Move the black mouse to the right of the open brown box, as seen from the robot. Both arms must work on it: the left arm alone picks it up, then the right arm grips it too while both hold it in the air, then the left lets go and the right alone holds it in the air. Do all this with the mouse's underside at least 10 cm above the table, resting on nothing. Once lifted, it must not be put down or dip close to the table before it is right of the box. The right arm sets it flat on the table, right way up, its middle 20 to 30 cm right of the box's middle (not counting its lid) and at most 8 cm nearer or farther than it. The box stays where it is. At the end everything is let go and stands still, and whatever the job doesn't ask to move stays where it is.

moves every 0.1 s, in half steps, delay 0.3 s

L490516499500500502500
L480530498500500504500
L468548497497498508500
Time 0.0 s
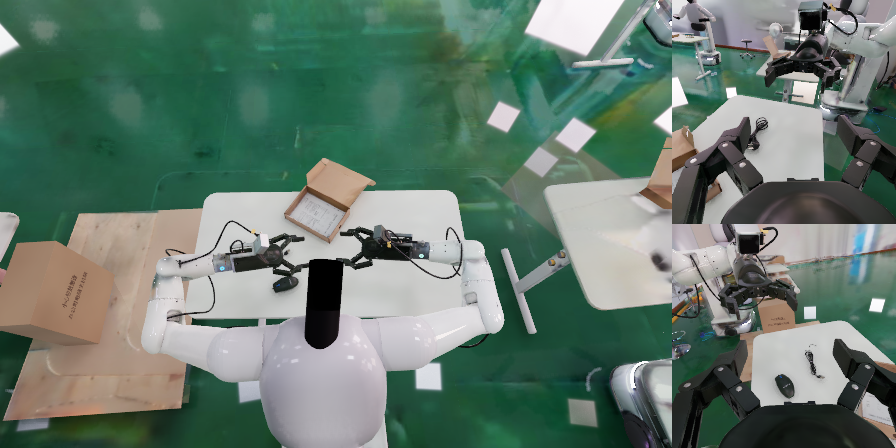C563 R491777370402512513515511598095e598766309 L473778365597514519521489403095e372765296

L462558495497498512500e487482491
L468550495497498510500e485478493
L462542499499498510500
L456548500499496512500
L452558496499498514500
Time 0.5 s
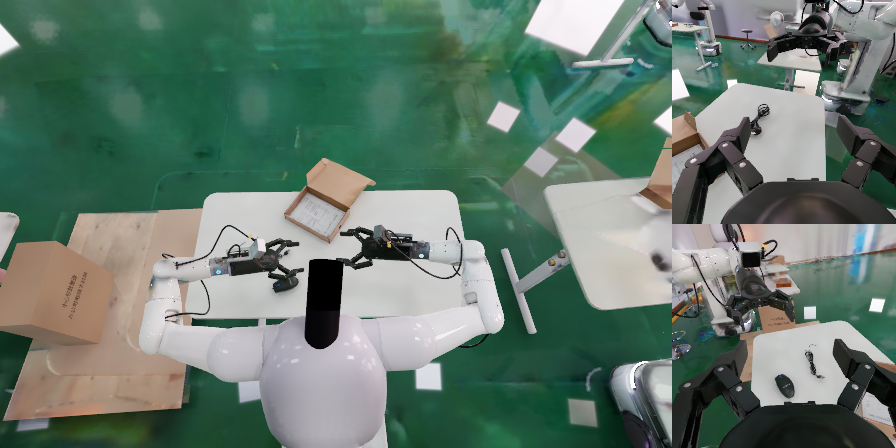C563 R491777370402512513515511598095e598766309 L466789364596520519522489403095e371764295

L452560494497498514500
L452558496497498514500e486476497
L452556496499498516500e486474495
L448552501499496516494
L448554499499496516494
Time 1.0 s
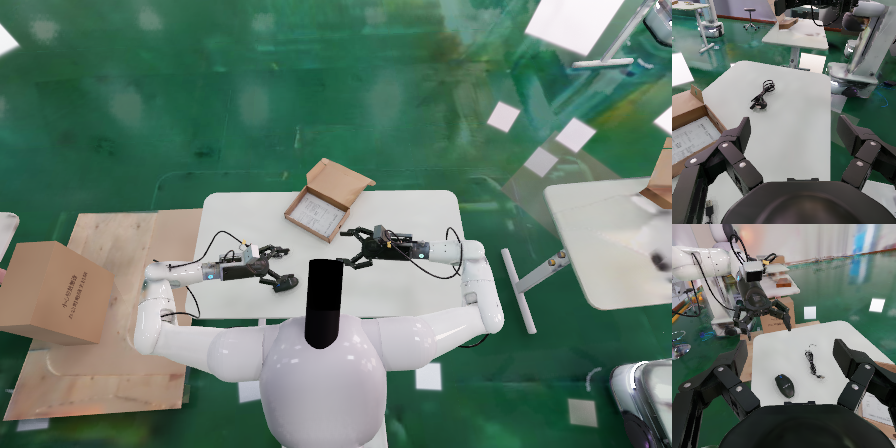C563 R491777370402512513515511598095e598766309 L456803363593531520524491403095e369761294

L452558496499496516496
L452556496499496516500
L450560494497496516500
L452560494497498516500e494484501
L456562496499498516500e494484503
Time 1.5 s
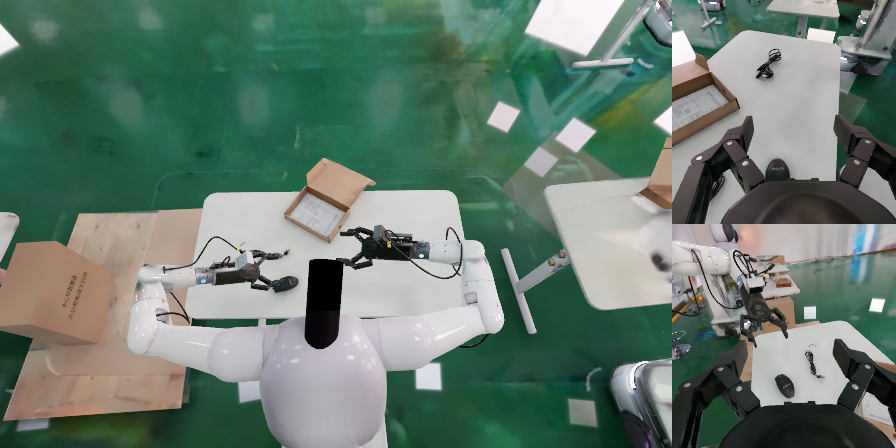C563 R491777370402512513515511598095e598766309 L444816363587543523528494404090e367757294

L455556504501496514500
L456556502499496514500
L462564497497496514495
L468566499499498514495
L470566497497498512500
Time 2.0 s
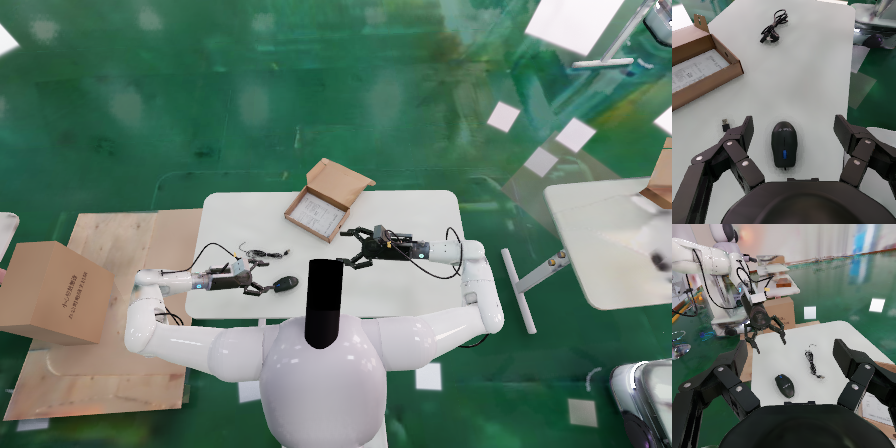C563 R491777370402512513515511598095e598766309 L431833362579556524532496405089e367756294

L484542497497498506500
L494534501499498506500
L496538502499500506500
L496540498499500506500
L498532500e502502504
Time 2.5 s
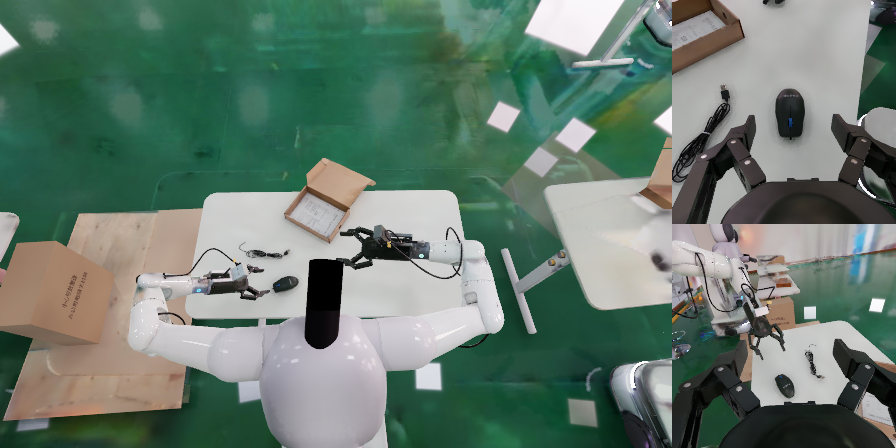C563 R491777370402512513515511598095e598766309 L426845362574562525534498406085e368758295

L500522500500500502500e500498504
L499516506500498504500
L503510508
L500516498
L500518498
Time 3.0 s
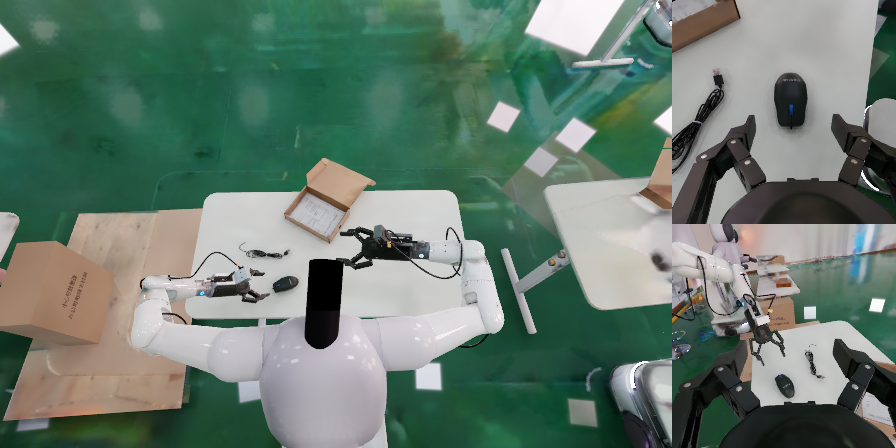C563 R491777370402512513515511598095e598766309 L426852362572565525534499406085e369759295

L506518499498500502500
L504516498
L502508498
hold
hold
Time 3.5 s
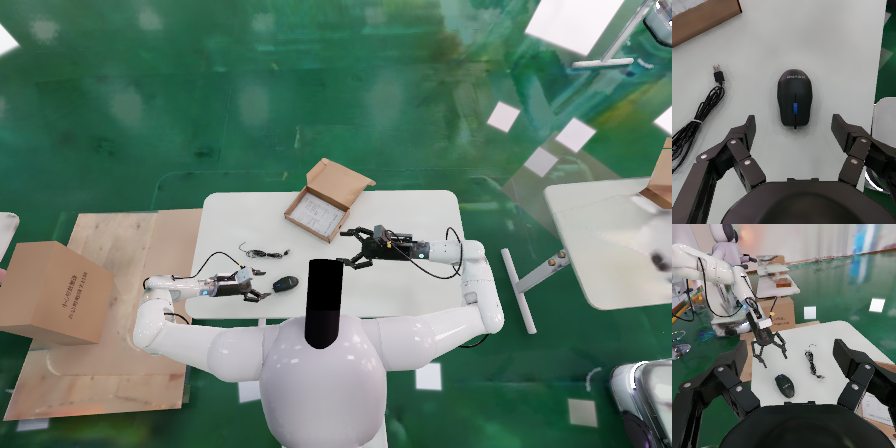C563 R491777370402512513515511598095e598766309 L426855362571566525534499406085e369760296

hold
L512510501
L522520504
L536530505
L540532506
L540528506
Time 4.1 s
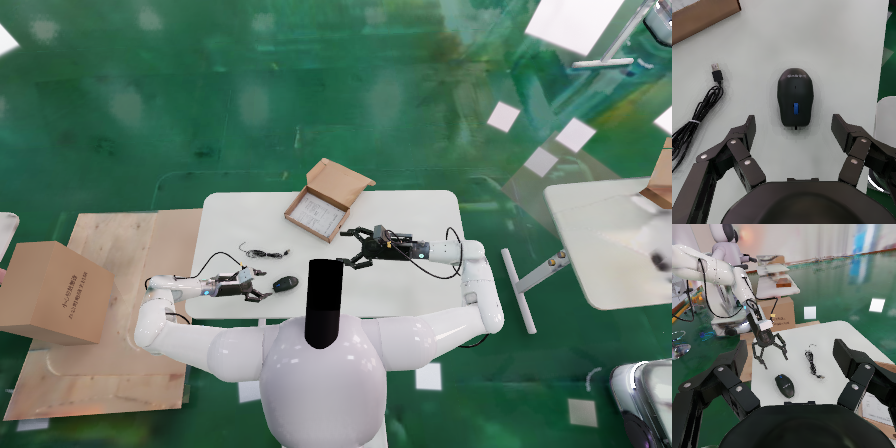C563 R491777370402512513515511598095e598766309 L428857363570566525534499406085e370761296

L522516502
L516514501
L516518503
L518518502
L514514501
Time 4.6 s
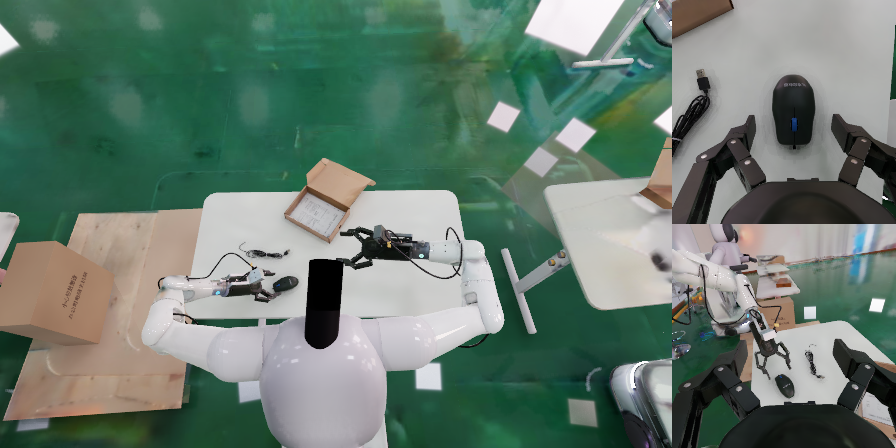C563 R491777370402512513515511598095e598766309 L434863364571566525534499406085e372765297

L510512501
L510512503500502502487
L510512503500502502487
L512510505502500500490
L508506505
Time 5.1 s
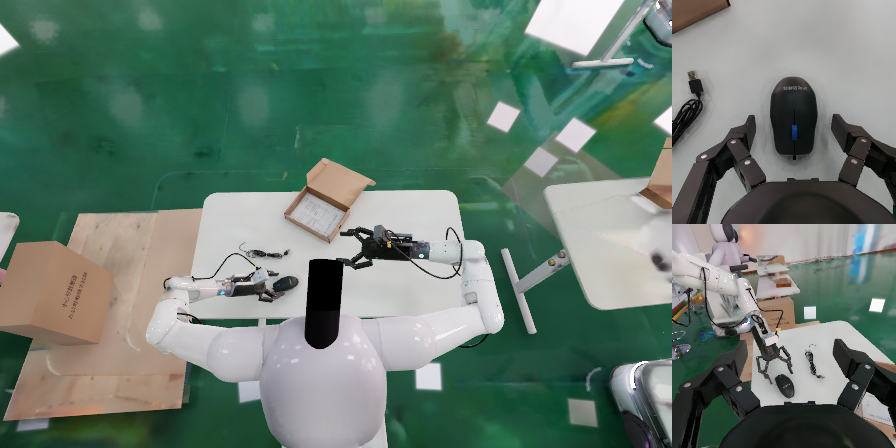C563 R491777370402512513515511598095e598766309 L437867365570567524534499406082e374767298

L504504500500500500460
L502500502500500500460
L500498502500500500460
L500500502500500500460
L500500502500500500460
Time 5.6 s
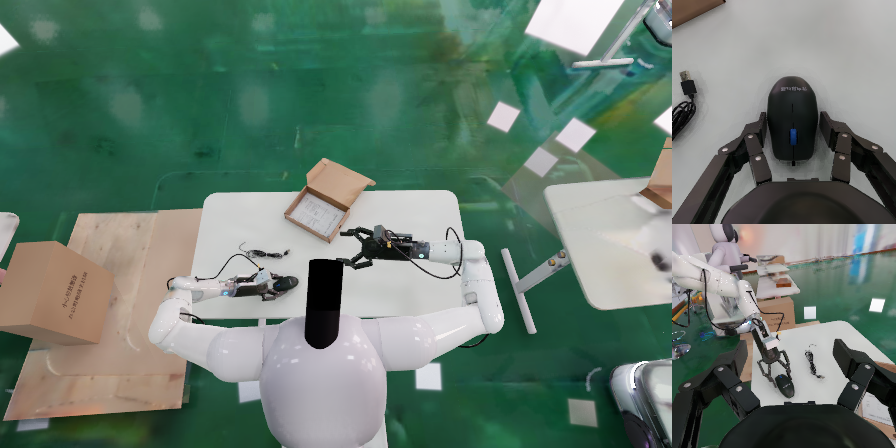C563 R491777370402512513515511598095e598766309 L439868365570567525533500406057e375768298

L500500500500500500460
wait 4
R499516506501498494500 L500480500
R501532512501496488500 L502462500500504500490
R500542518504494482500 L500442504500506500490
R500544522504494478500 L501430508500508500490
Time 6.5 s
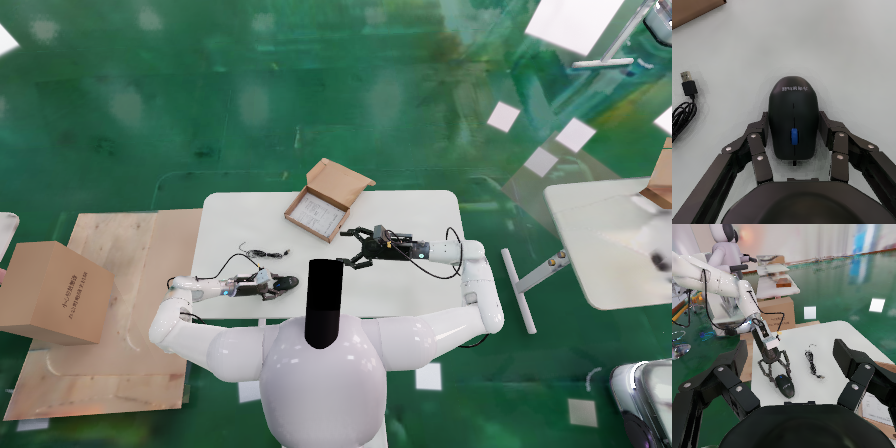C563 R491778370402514513514511598095e598765310 L440867365570567524533499406057e374767299

R500536520504494480500e499470538 L503436510502508500490
R500532518504494480500e499468538 L513440515502508502490
R504534524506494478500 L524438518502510502490
R502536526506494478500 L530430525504512500490
R497522514503494486500 L516454520504506500490
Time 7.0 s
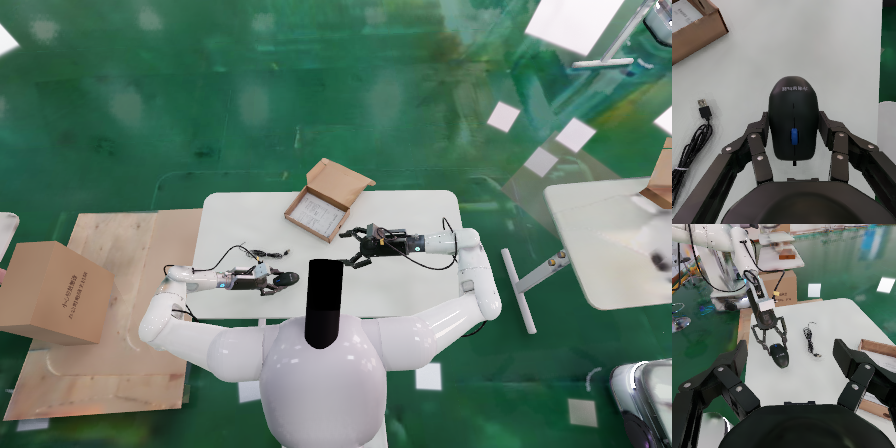C563 R491790373405531508510508599095e596761319 L442853366572567519528497404057e371761300

R497522512503494484494e495472528 L532466523502506500490
R499536514502494480494e493464534 L548470526500510500490
R502534524506494478495 L565460538502514498490
R500518520505496486500 L546470528502508498490
R499522516503494484500 L548478528502508498490
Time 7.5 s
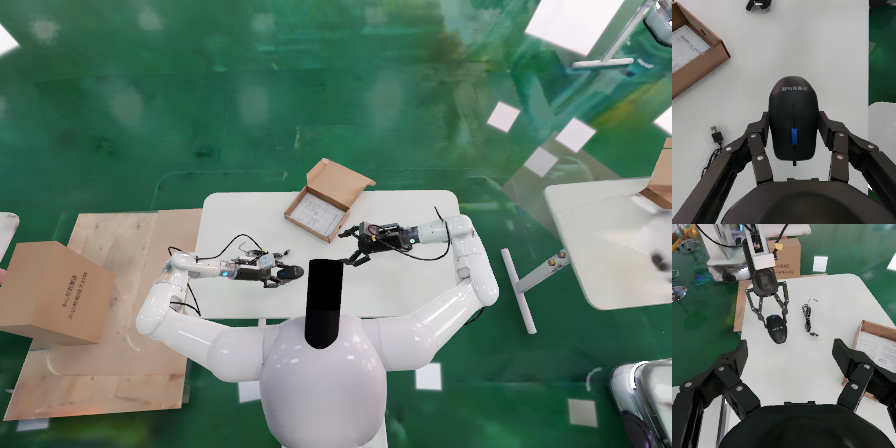C563 R491800377412547503506504600091e594755327 L449842370573567514520498402057e372757307

R501536516502494478500 L556486529502510500490
R496538520504492478500 L573480537502512498490
R495524512503494486500e486472527 L554482527502508498490
R497524510503494486495e488472523 L544482522502506500490
R500520518505496486495 L540484520500506500490
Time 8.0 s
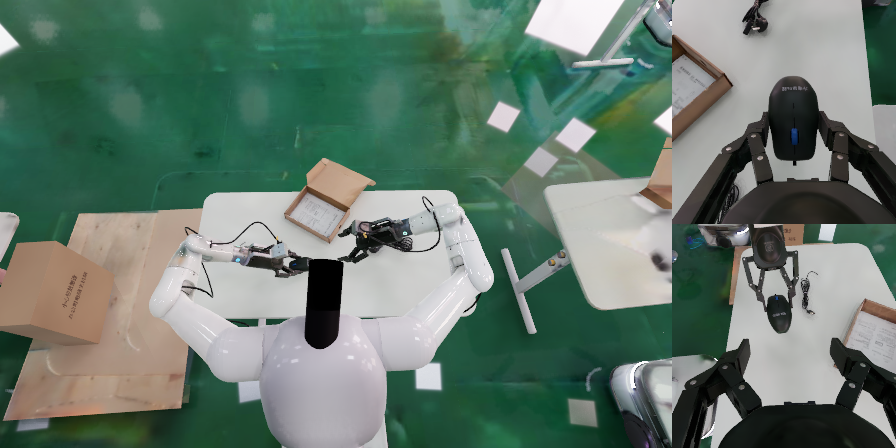C563 R492808382421561501502501600090e590750335 L462837377574567508512499401057e378757318

R498520518503496488500 L542482522500506498490
R497520512501496490500 L534486519
R497516508501498492500 L527488512502504500490
R495512506503498494500e495482510 L519488510
R499512506503498494500e495482510 L515488509
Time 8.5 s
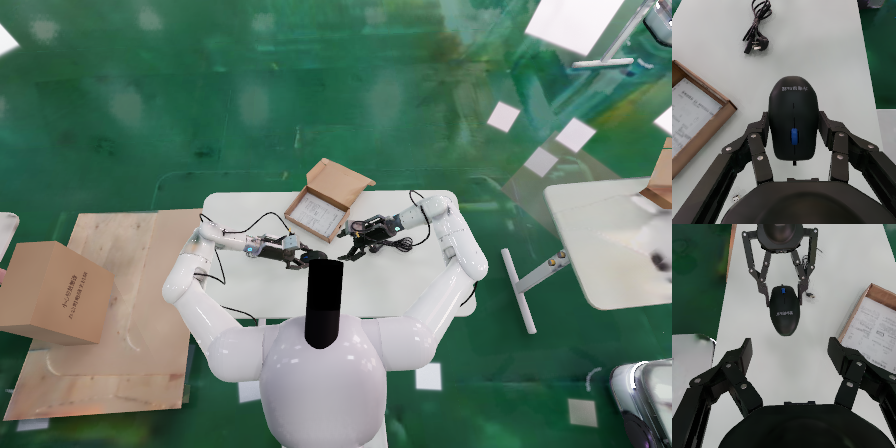C563 R492815384428569499498499600086e586746341 L471834382574567506509499400057e384756327

R499506510 L515488507500502500490
R499508510500498496500 L513490507
R499514506501498494500 L513490507
R498512504 L513490507500502500490
R498508502500498498500 L510492505
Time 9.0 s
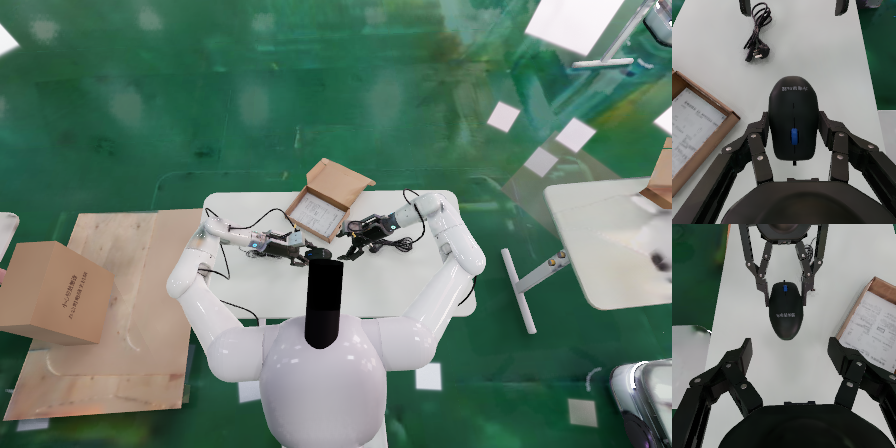C563 R492818386431573499497499600086e584744343 L475832384574567505507499400057e387755330

R500504502e497486506 L506494503
Re502486502
R497494506
R500498504
hold
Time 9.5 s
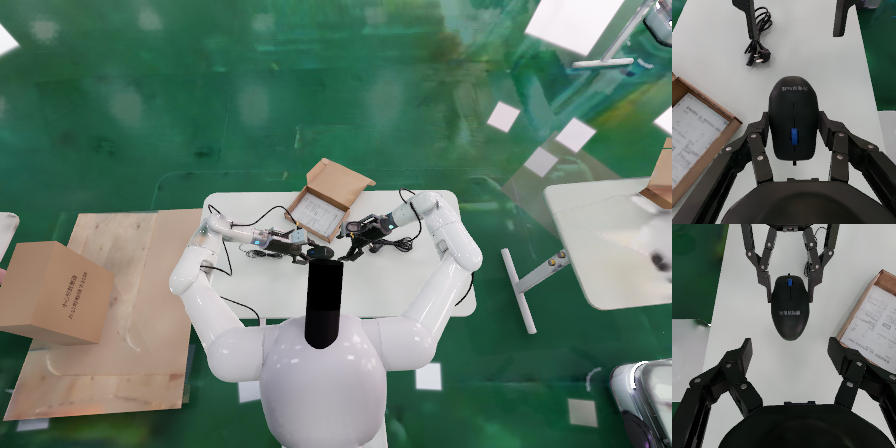C563 R492820386433574497495499600086e582743345 L476831385574567504506499400057e388755332

hold
hold
hold
hold
hold
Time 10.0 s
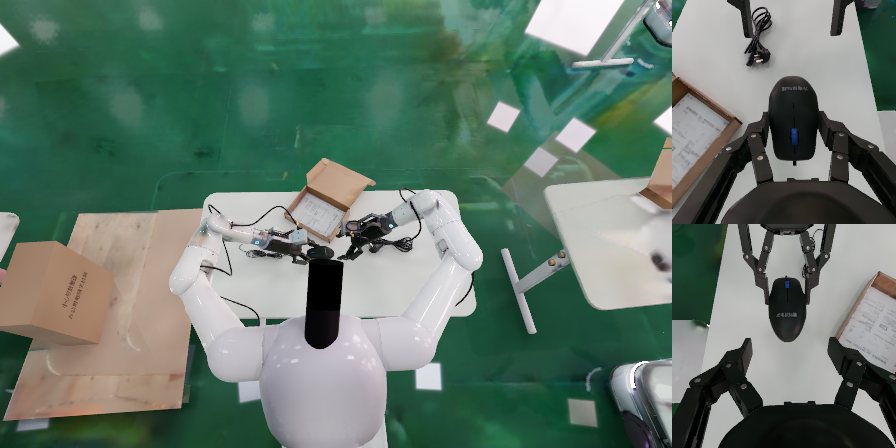C563 R492820386433574498496499600086e582742345 L476831385574567504506499400057e388755332

R492506499
R482514498
R470526495
R466530493
R468528493
R474522494
R478518494
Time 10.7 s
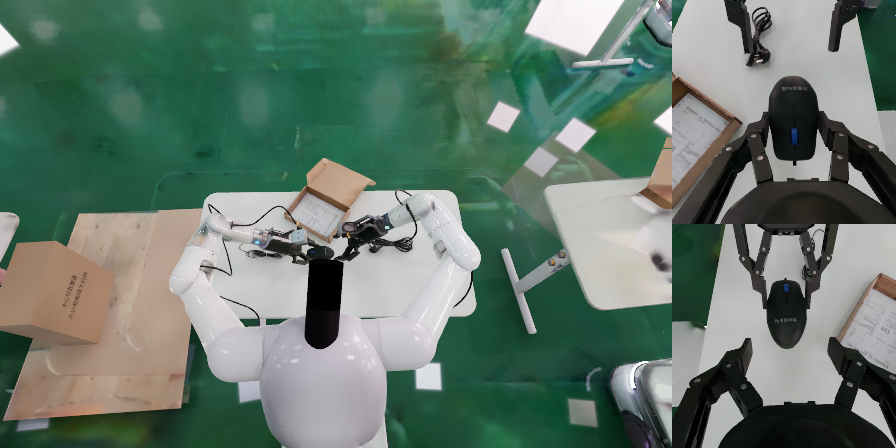C563 R487824386433574498496498600086e581744345 L476831385574567504506499400057e388755332

R482516496
R486514497
R490510497
R490510497498500498487
R490512497498500498487
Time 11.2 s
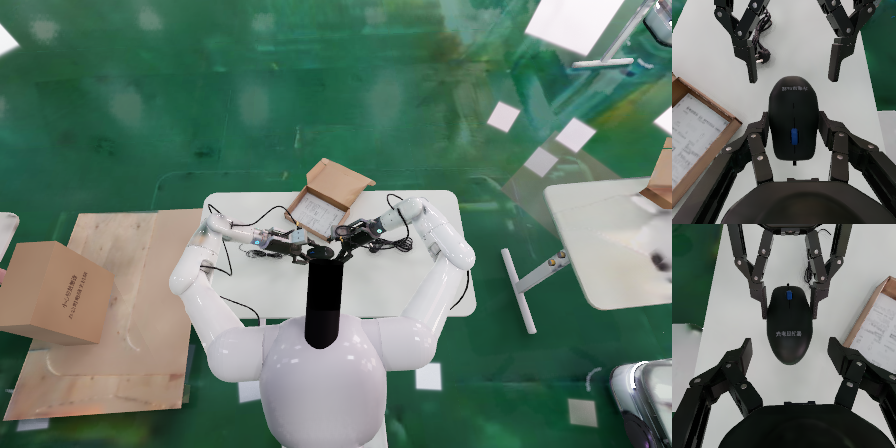C563 R483828385433574498496498600086e578747346 L476831385574567504506499400057e388755332

R488512499500498500490
R494508501500500500460
R496504500500500500460
R498500500500500500460
R498500498500500500460
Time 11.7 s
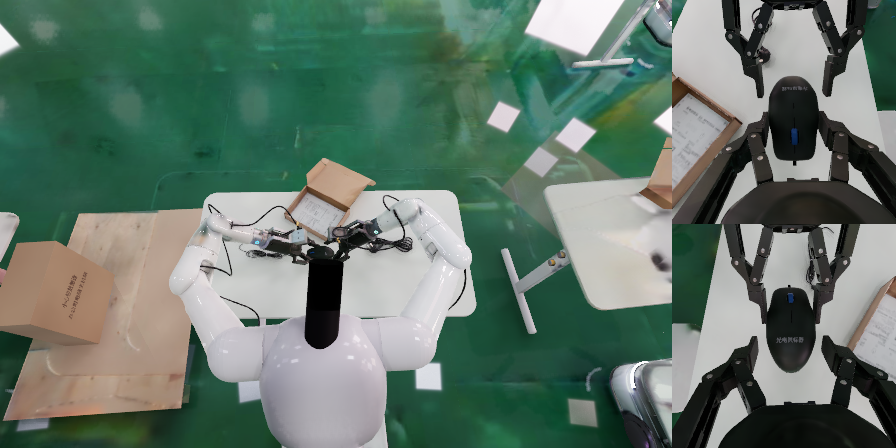C563 R481830385433574498495499600064e577748347 L476831385574567504506499400057e388755332

R498500498500500500460
R498500498500500500460
hold
hold
hold
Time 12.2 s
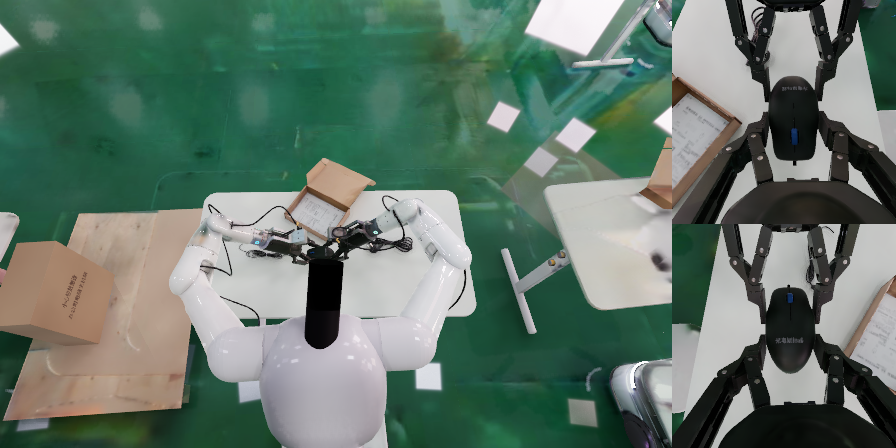C563 R481830385433574498495499600056e577748347 L476831385574567504506499400057e388755332

hold
L500500502500500498520
L500500502500500498520
L502500500500500500518
L500502498500500502505
L496504498
L496504500
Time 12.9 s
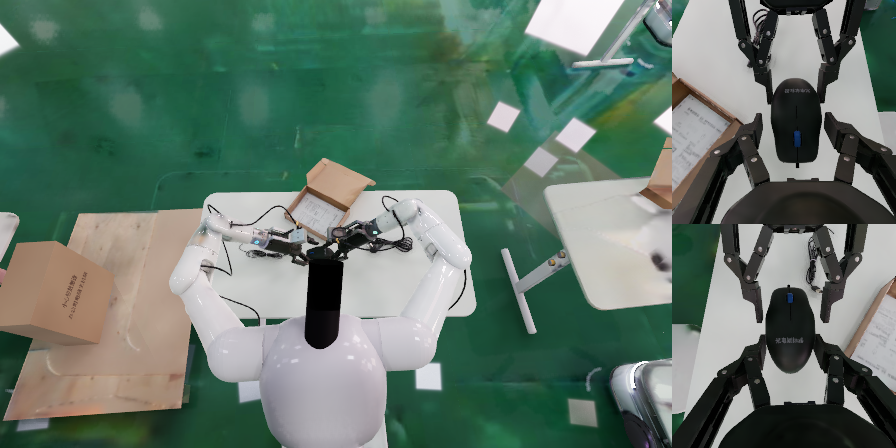C563 R480830385433574498495499600056e577748347 L477830385575566504506499400075e389755332

L496502500
R520500504500504500490 L490492499500500500512
R536498505500508500490 L480482498500500500512
R557496517500514500490 L476474500500500500509
R568494528500518500490 L476470504
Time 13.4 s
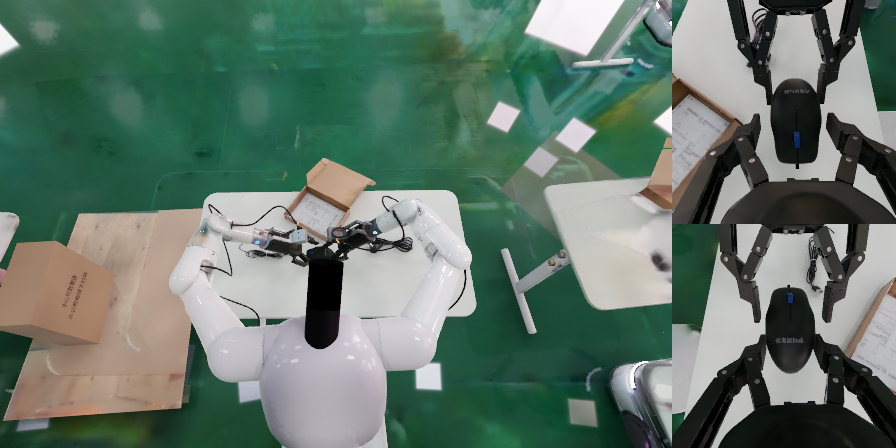C563 R481830385433574498496499600056e578748346 L476831384574567504506499400079e388754332

R556496525500514500490 L484476505
R552496529500516500490 L486478503
R555496537500520500490 L486478501
R562498546502522498490 L484478503
R560500550502522500490 L486480503
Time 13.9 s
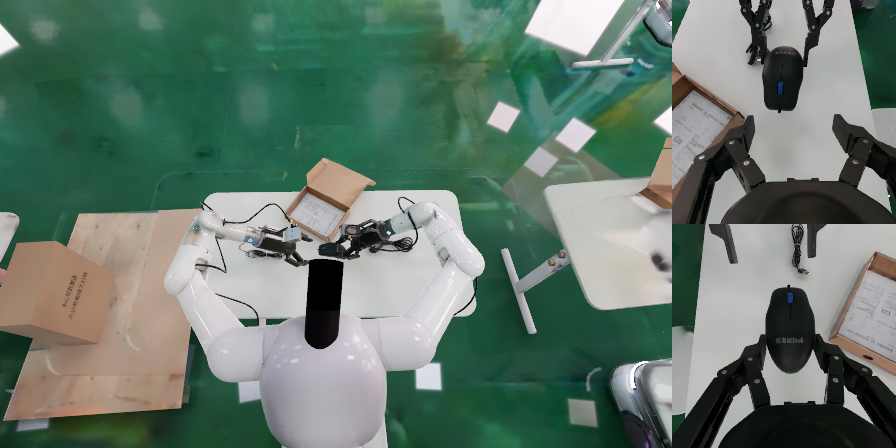C563 R494829389433574505507500600056e586747340 L471826384574567503506499400088e386751331

R557502555502522500490 L488480501e488476497
R555504555500524500490 L488480501e486474499
R549506557500524500490 L485480507
R549510561500524500490 L487482507
R547510558502524500490 L490486501
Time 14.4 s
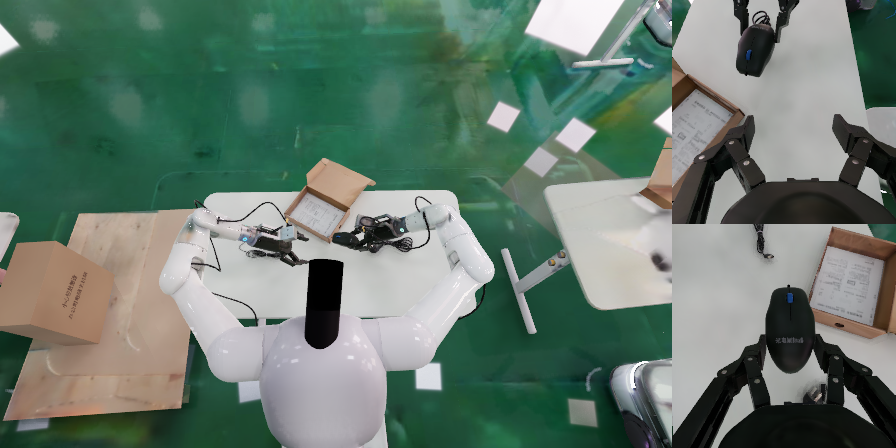C563 R508829402436575518527499596056e590746336 L468822383574567503505498400088e384748331

R543514558502524500490 L492486499
R543520560500524498490 L492486499
R541520560500524498490 L492488499
R533524557502522500490 L492488501
R533532557502524500490 L492488501e492480499
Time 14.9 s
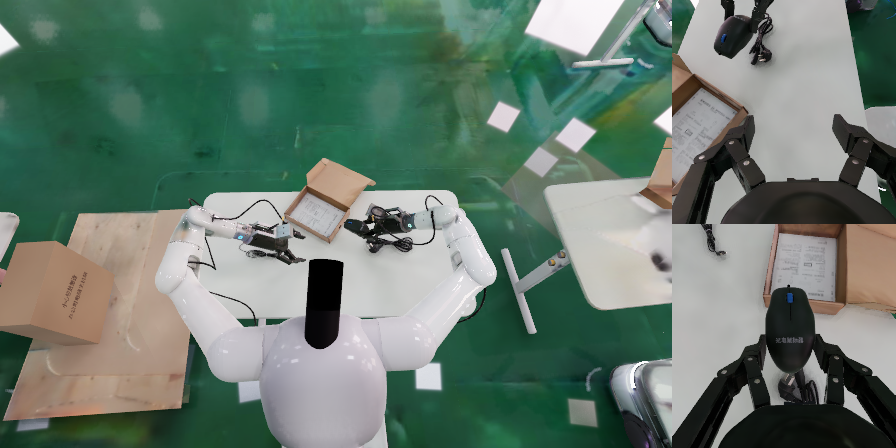C563 R520833416442575532547499588056e591747335 L465819384574567504506499400088e383745331

R531534555500524500490 L494488501e492478499
R526540550500522500490 L493488505
R526548550500522500490 L495488506
R522550544500520500490 L496492502
R517556538500520500490 L496492500
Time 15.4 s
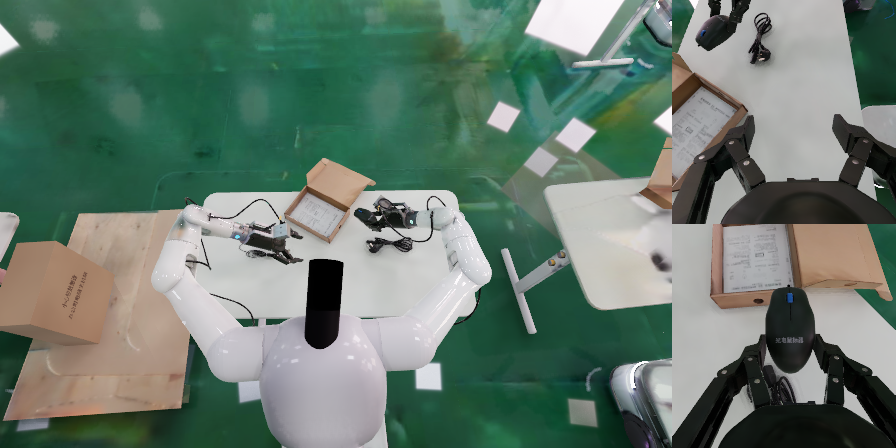C563 R528840431450574544564498577056e588751336 L463817384574567504506499400088e382742331

R511562535500520500490 L498494500
R509564529500518500490 L498494500
R503538516500510500490 L498496500
R497532508500508500490 Le496484500
R501534510502510500490 L500496500e496482500
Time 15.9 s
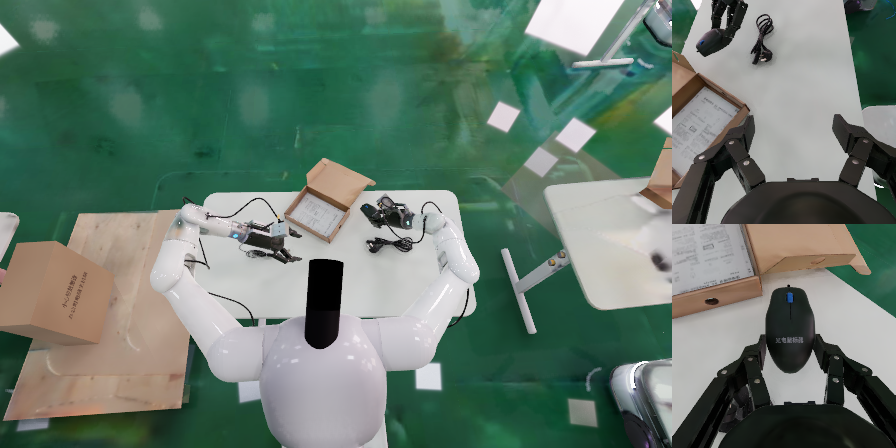C563 R534855441459575552577498564056e583757338 L462816384574567504506499400088e381741330

R502540504500508498490 L499490506
R502534502500508500490 L500496502
R499516506 L498502498
R502516502
R500514504500502500490
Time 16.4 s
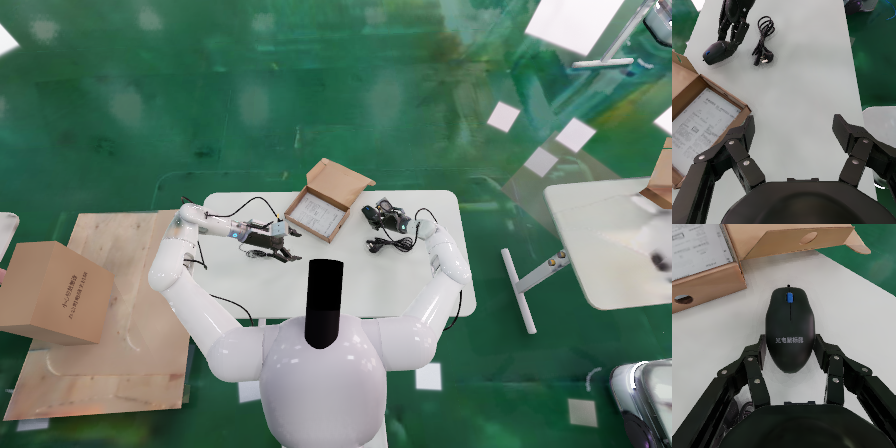C563 R534862442463575555582498558056e579762338 L462815384574567504506499400088e381739330

R496516500498504500490
R496514502
R500512502502502500490
R500512502 Le498486500
R500512500500504500490 L498500500e496486500
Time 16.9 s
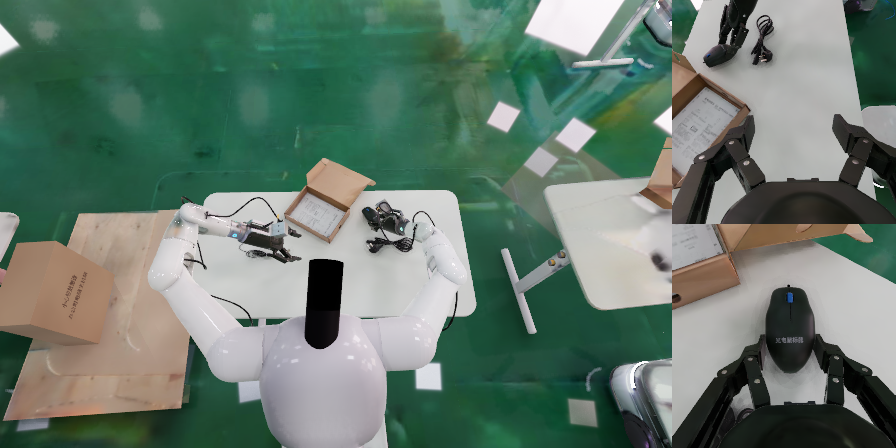C563 R534866443464575556583498556056e577764338 L462815384574567504506499400088e381738331

R500508498 L498496504
R501508494
R503508492 L498504496
R503508494 L498502496
R503508494
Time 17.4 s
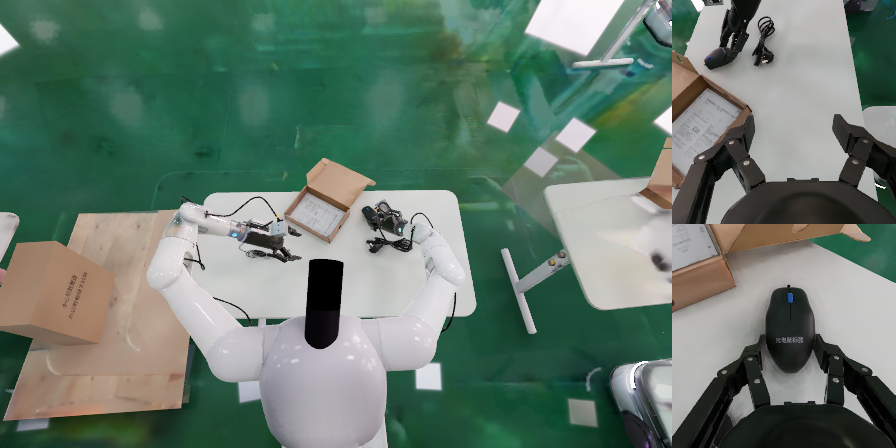C563 R534867444465574557584498553056e576766338 L462815384574567504506500400088e381737331

R503508492
R503508492
R503508492
R503508494
R503508494
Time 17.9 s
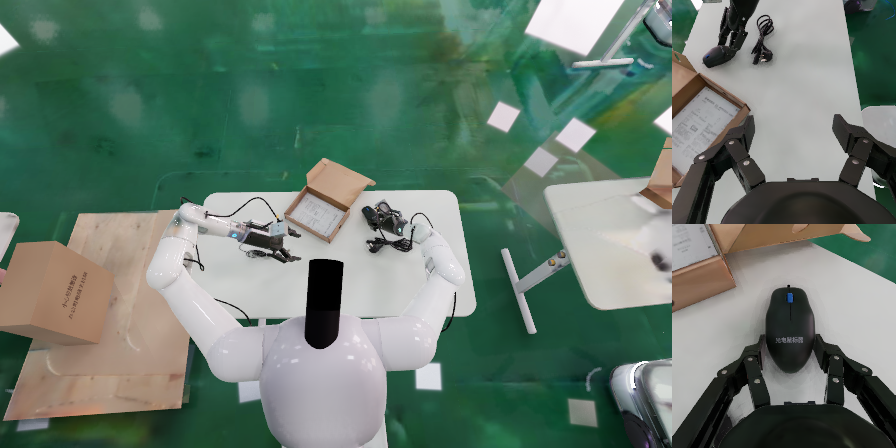C563 R534867444465574557584498553056e576766338 L462815384574567504506499400088e380737331

R503508494498498498521
R503508494498498498521
R503506494500500500519
R497492506502502502506
R501494506
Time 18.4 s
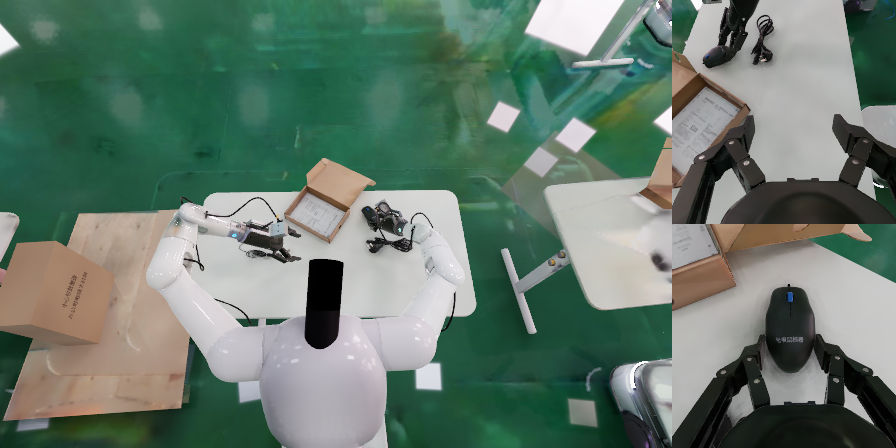C563 R535869442466576556584498554070e576766338 L462815384574567504506499400088e380737331

R502494504
R498494504
R502482496502500500513
R511468489500500500513
R524444480500500498510
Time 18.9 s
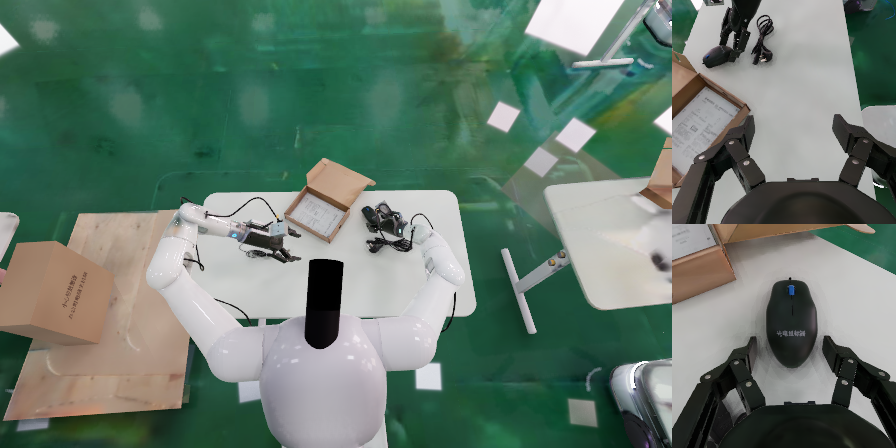C563 R534868442465575556584498554075e578764337 L462815384574567504506499400088e380737331

R532426477
R536416477
R542418478
R534432479
R530444483
